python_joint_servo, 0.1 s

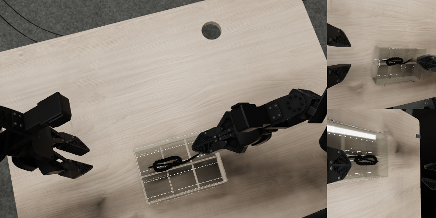R joints -2 -38 38 -94 3 5 50, 298 -51 68, 0 74 -67, 100 0 0, 0. L joints -35 57 -62 -100 13 28 -62, 322 188 115, -22 -50 -84, -97 0 26, 35. Camera 156 66 956, 26 -7 -96, -27 -96 0
right.servo_j([-0.040, -0.667, 0.657, -1.648, 0.047, 0.092, 0.881])
right.gripper.move(0.000)
left.servo_j([-0.608, 0.995, -1.089, -1.741, 0.230, 0.489, -1.089])
left.gripper.move(0.035)

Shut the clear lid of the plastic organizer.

right.servo_j([-0.040, -0.663, 0.659, -1.640, 0.051, 0.090, 0.876])
left.gripper.move(0.036)
